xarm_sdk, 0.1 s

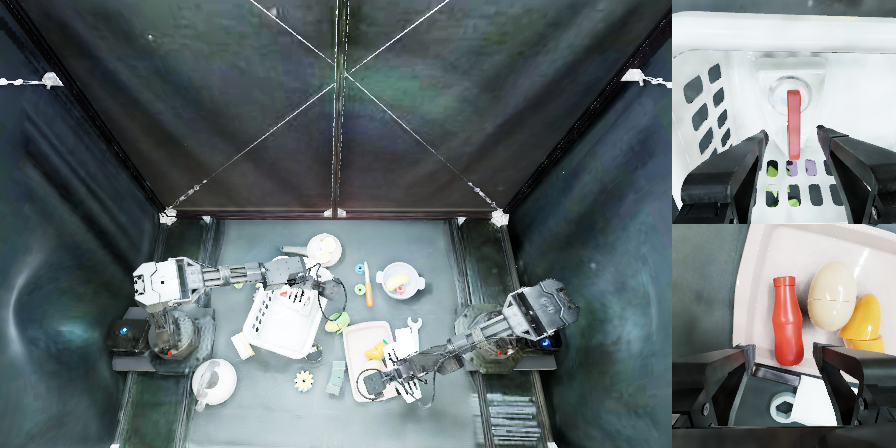R -109 -163 50, -3 15 -99, 93 37 3, 47. L 120 108 96, -1 0 -100, -96 26 1, 38. Camera -227 25 1247, 45 -2 -89, 0 -100 2
right.set_servo_cartesian([-109.4, -163.3, 50.1, 178.0, -8.7, 112.3])
right.set_gripper_position(664)
left.set_servo_cartesian([119.8, 108.0, 95.8, 179.3, -0.4, -105.3])
left.set_gripper_position(529)

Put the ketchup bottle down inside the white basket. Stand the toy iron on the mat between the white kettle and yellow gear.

right.set_servo_cartesian([-104.7, -165.2, 22.1, 177.7, -7.6, 112.3])
right.set_gripper_position(656)
left.set_servo_cartesian([120.0, 112.1, 74.3, 179.0, 0.0, -105.0])
left.set_gripper_position(532)
